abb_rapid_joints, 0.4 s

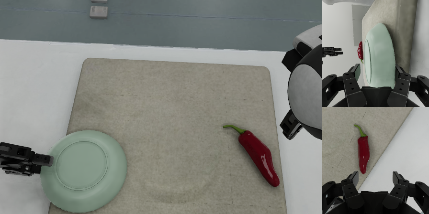R joints 9 -23 -3 -145 -2 122 -72, 409 -211 212, 0 -1 -100, 56 -83 0, 66. L joints 21 20 22 -138 -50 86 -148, 325 306 79, 2 -96 -28, -1 28 -96, 60. Camera 108 34 757, 50 5 -87, 9 -100 0
T_ROB_R: MoveAbsJ [9.0,-22.8,-3.2,-144.8,-1.7,122.0,-72.5], vmax, fine, tool0;
T_ROB_R: g_MoveTo 65.6;
T_ROB_L: MoveAbsJ [20.7,19.7,22.1,-138.1,-49.6,85.6,-148.5], vmax, fine, tool0;
T_ROB_L: g_MoveTo 59.9;

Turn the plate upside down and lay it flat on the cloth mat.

T_ROB_R: g_MoveTo 65.8;
T_ROB_L: MoveAbsJ [20.0,22.2,22.0,-137.4,-51.5,88.2,-147.2], vmax, fine, tool0;
T_ROB_L: g_MoveTo 60.4;
